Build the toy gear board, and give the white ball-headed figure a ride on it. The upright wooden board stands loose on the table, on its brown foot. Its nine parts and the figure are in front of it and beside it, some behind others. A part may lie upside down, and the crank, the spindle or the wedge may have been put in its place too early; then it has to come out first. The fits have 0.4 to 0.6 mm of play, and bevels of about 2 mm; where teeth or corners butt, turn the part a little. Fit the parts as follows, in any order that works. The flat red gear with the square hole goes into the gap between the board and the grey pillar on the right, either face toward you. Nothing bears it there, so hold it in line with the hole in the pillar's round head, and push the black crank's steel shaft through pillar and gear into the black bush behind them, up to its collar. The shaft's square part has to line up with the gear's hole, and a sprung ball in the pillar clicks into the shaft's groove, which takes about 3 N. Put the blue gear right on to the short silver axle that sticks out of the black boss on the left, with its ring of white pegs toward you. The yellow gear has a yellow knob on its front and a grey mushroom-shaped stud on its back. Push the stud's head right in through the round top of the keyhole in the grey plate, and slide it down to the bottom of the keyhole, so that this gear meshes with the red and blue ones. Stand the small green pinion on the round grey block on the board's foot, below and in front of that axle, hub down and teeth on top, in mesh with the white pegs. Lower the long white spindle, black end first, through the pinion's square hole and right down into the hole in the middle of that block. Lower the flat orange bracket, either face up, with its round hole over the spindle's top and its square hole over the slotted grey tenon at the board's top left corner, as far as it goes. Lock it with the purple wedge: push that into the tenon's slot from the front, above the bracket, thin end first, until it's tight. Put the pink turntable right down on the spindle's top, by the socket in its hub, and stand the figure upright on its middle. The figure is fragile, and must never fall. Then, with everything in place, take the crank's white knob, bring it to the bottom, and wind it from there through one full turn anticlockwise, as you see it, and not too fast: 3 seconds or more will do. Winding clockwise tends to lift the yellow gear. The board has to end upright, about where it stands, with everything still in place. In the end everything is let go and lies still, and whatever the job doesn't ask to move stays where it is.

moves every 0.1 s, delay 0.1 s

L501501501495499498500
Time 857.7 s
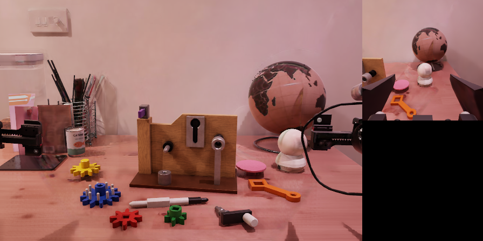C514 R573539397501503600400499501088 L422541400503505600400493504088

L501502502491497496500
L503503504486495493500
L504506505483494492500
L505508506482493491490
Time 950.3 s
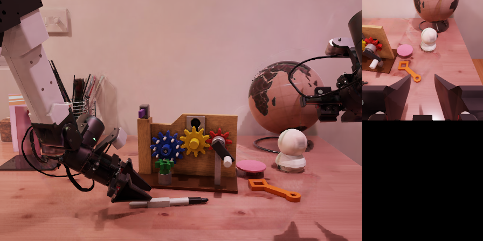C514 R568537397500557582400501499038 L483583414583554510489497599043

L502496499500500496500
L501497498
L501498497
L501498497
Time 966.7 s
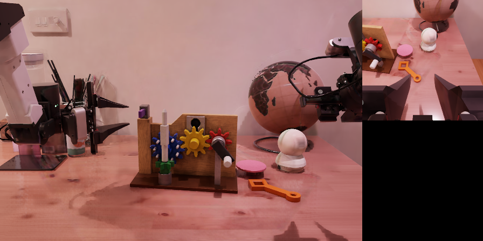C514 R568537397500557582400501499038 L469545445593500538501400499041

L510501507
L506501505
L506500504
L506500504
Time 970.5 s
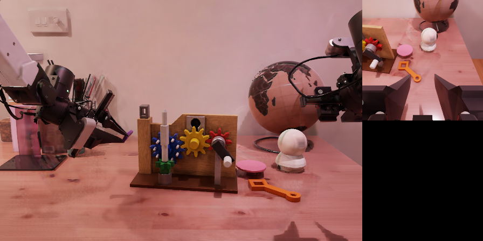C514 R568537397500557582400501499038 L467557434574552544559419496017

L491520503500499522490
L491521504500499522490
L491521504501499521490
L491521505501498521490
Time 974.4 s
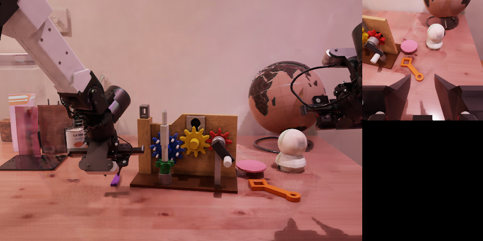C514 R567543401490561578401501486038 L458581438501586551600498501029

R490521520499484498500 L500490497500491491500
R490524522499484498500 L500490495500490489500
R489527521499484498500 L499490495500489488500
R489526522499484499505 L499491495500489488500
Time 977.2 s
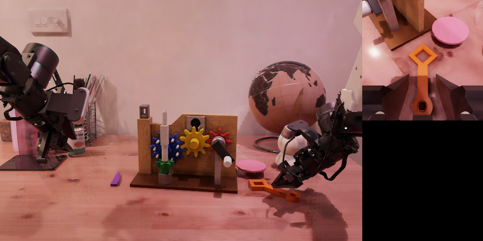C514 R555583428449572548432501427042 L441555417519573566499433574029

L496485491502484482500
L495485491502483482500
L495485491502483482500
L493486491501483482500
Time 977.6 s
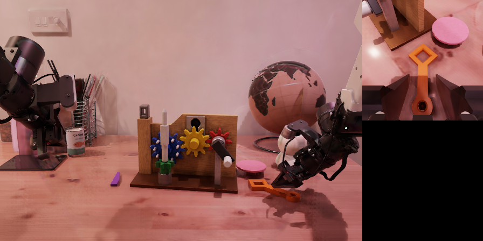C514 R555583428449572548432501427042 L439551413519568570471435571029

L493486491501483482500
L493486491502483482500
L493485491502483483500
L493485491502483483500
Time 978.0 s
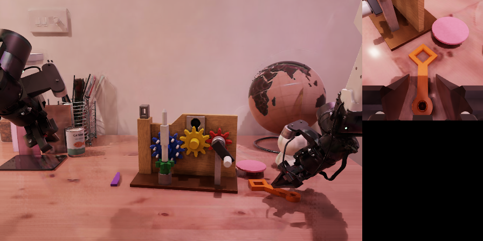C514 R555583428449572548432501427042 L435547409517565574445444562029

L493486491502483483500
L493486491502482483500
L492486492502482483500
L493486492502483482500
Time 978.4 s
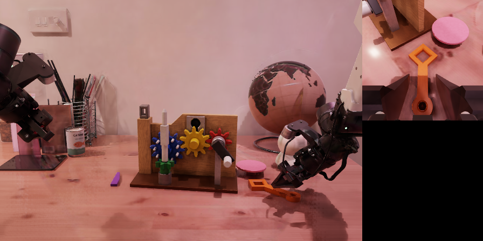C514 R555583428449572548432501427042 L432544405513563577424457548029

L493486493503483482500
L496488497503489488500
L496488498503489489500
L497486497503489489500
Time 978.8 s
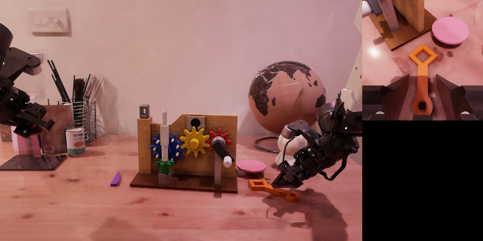C514 R555583428449572548432501427042 L429542401509562578410471533029

L497486497504489489500
L497487498504489489500
L496487498504488488500
L497487498503488488500
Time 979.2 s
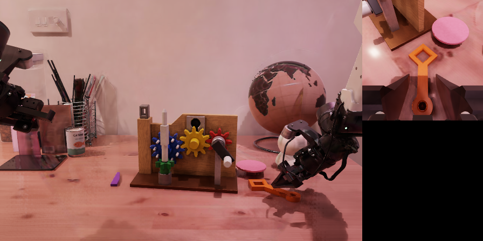C514 R555583428449572548432501427042 L428541400506561579404482521029

L497487499504487487500
L498488499504485485500
L498489500504489489500
L499490502504494494500
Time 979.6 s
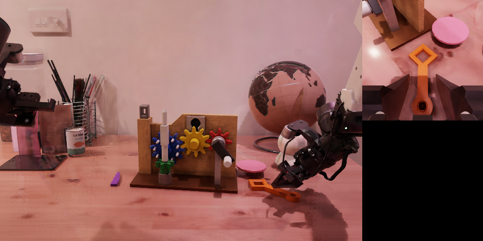C514 R555583428449572548432501427042 L427540398502561579400496505029

L500491502504498497500
L501491503504499498500
L501491503504499499500
L500491503504500499500
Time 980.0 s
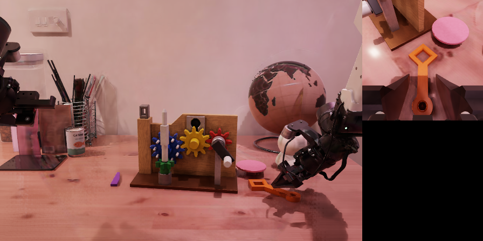C514 R555583428449572548432501427042 L427539398501560580400498502029

L500492503503500499500
L501495502
L502497501
hold
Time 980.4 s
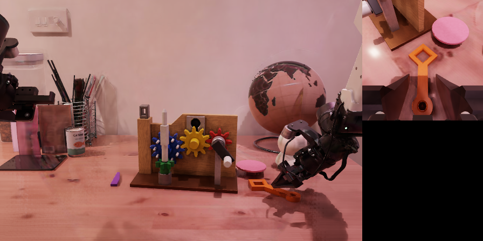C514 R555583428449572548432501427042 L426537399500558581400499501029

hold
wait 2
R499505501
R498508503
R498509503
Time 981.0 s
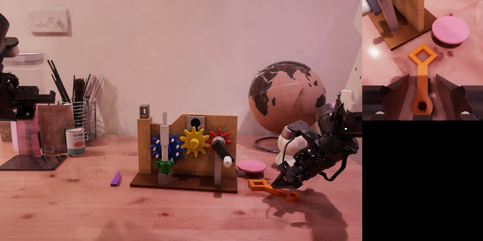C514 R555584428449572548432501427042 L427537399501558581400499501029

R499507504
R499507503
R499507503
R499507503
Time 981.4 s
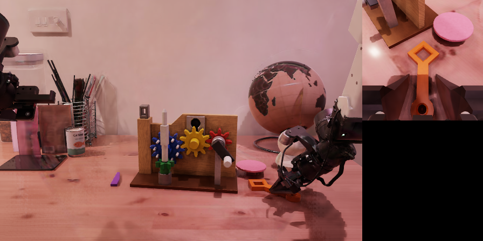C514 R554587429449572548432501426042 L427537399501558581400499501029

R500505502
R501503502
R501501502
R501501501500501500460
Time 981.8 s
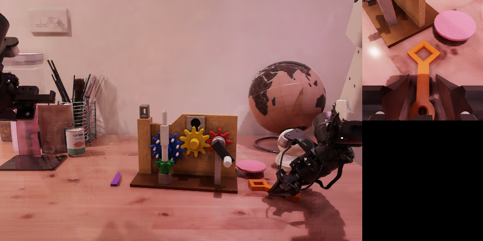C514 R554588429449571548433501426042 L427537399501558581400499501029

R502501501500501500460
R502501501500501500472
R501501501500501500482
R500501500500501500482
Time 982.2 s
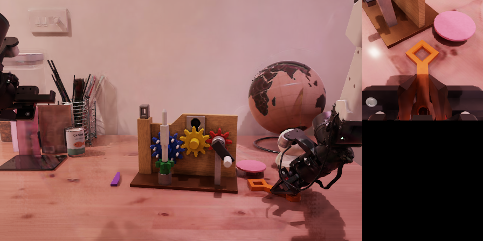C514 R554588429449571548432501426018 L427537399501558581400499501029

R501501500500500500483
hold
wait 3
R498487498
R497473496499501500490
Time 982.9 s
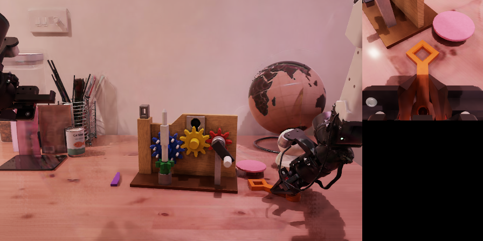C514 R554588429449571548432500427018 L427537399501558581400499501029

R491457489
R485450482501502500490
R479450476
R476453474499503500490
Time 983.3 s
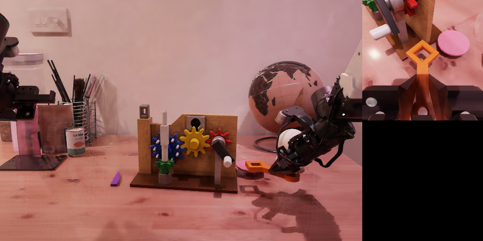C514 R550572424450571549431502427018 L427537399501558581400499501029

R472455475498503500490
R470455477499504501490
R466455482499504501490
R464456485500504501490
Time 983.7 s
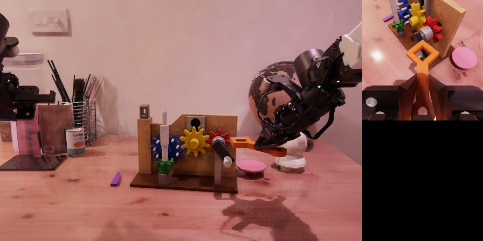C514 R538555415450571549430501428018 L427537399501558581400499501029

R460458491500505500490
R458460496500506500490
R462467504501505501490
R467475509501505501490
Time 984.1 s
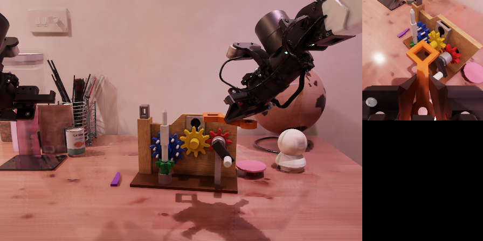C514 R521540412451572550429501430018 L427537399501558581400499501029

R469479511501505500490
R480484508501504501490
R481486512502503501490
R476486518502503501490
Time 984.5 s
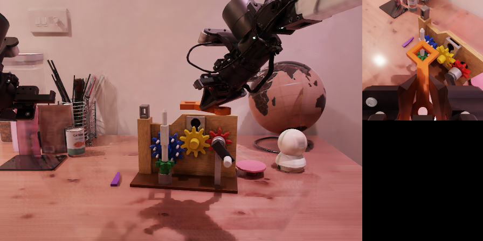C514 R510535415453572551426500432018 L427537399501558581400499501029

R468484522503503501490
R480488515502502501490
R482490518502503501490
R478491523502503501490
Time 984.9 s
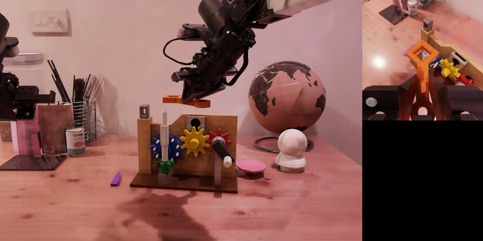C514 R501533421454573551425500433018 L427537399501558581400499501029

R473493529502503502490
R482494519502502501490
R484495521502502501490
R480496526502502501490
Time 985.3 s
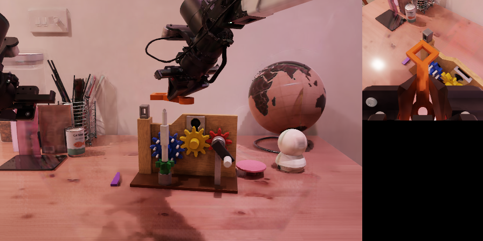C514 R493533429455573552424500435018 L427537399501558581400499501029

R478499530502503501490
R486499521502502501490
R490500517502502501490
R491500517502502501490
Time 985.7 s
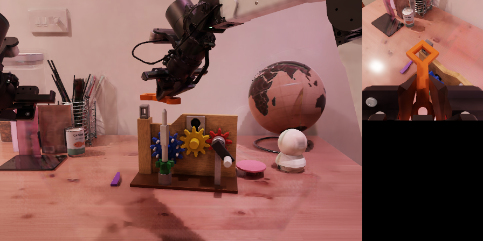C514 R487535438456573553423500436018 L427537399501558581400499501029

R491502517502502501490
R494501515502502501490
R495498513503502501490
R495497512503502502490
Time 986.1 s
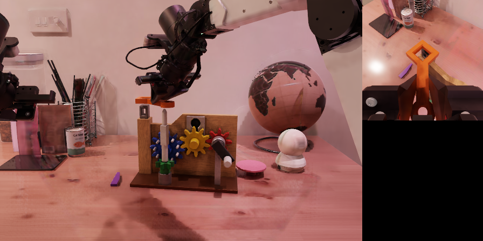C514 R483538442457573553423500437018 L427537399501558581400499501029

R496496511503502502490
R496496511503501502490
R496496511503501501490
R496496511503501501490
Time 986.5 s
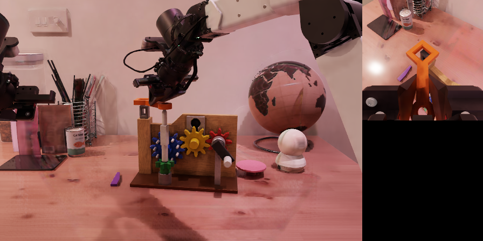C514 R482539444457573553422500437018 L427537399501558581400499501029

R498496508
R499495505
R500493505
R500493505
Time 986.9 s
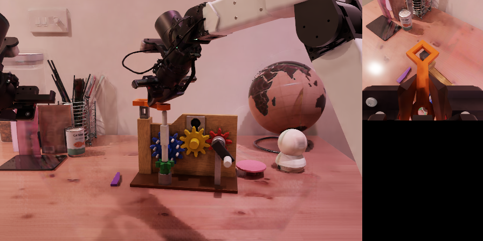C514 R481539446457573553422500437018 L427537399501558581400499501029

R500493505
R500494504
R500495504
R500497502
R500497501
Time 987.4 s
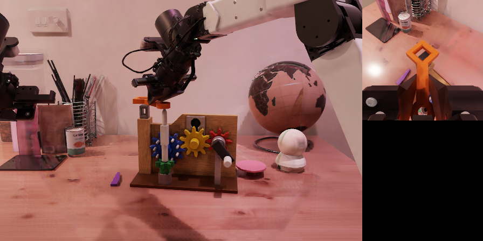C514 R481538446457572555422500438018 L427537399501558581400499501029

hold
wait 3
R501502500
R502506500500501500490
R502507501500502500490
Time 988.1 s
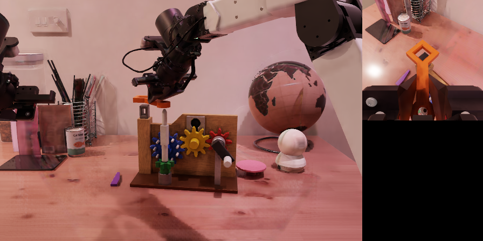C514 R481538447457571556421500438018 L427537399501558581400499501029

R501507503
R500505501
R500506498499498500490
R500507498499499500490
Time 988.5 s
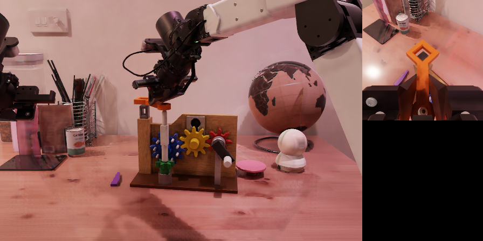C514 R482540447457571556421501439018 L427537399501558581400499501029

R498505499500502500490
R498503500500500500490
R500504501500498500490
R501506499499499500490
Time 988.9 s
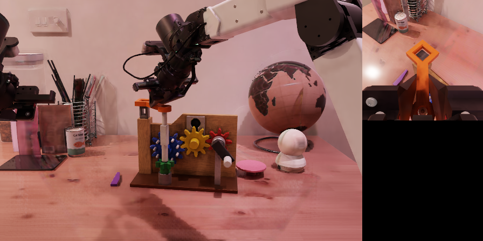C514 R482540447458570557420501440018 L427537399501558581400499501029

R501507498499501500490
R499506498499500500490
R497507498499498500490
R499509499
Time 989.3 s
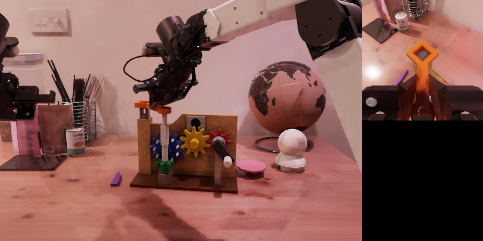C514 R482541447457570557420501439018 L427537399501558581400499501029

R500510499499500499490
R500509498
R501507498
R501506498
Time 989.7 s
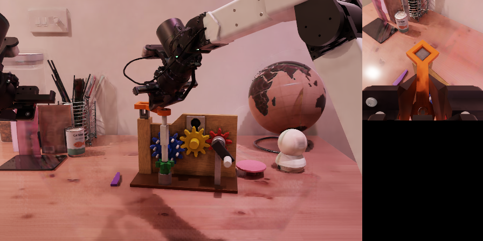C514 R482542448457570557420501439018 L427537399501558581400499501029

R501506498
R500506498
R500506498
R501505498
R501504499
R501503499
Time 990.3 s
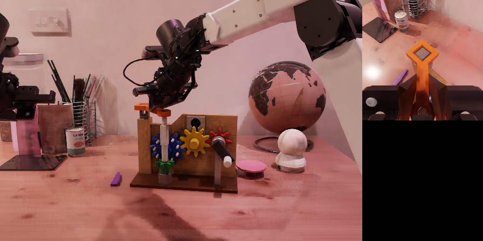C514 R482543448457570557420501439018 L427537399501558581400499501029

R501503498
R501503498
R501502499
R501502499
hold
R500505499
R500508500
R501510500
R501509500
R501509499
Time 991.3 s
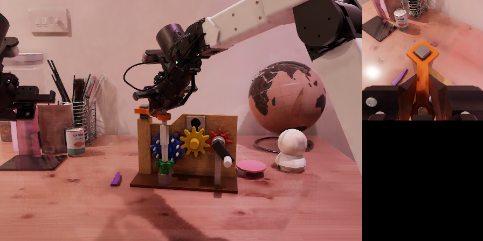C514 R482546448457570557420501439018 L427537399501558581400499501029

R501509499
R501509499
R501507499
R501505499
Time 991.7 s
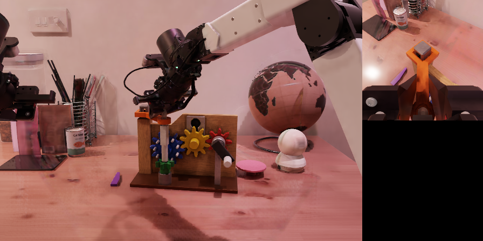C514 R482548448457570557420501439018 L427537399501558581400499501029

R501503499
R500503499
R501503499
R501503499
hold
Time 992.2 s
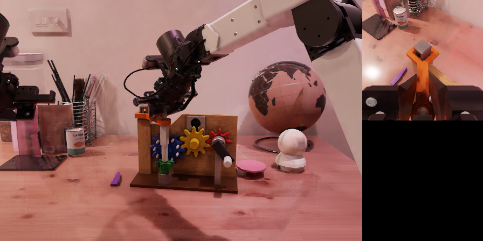C514 R482548448457570557420501439018 L427537399501558581400499501029

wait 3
R500501499499500499514
R501501499499500499514
R501501500499500500512
R495491506503500503500
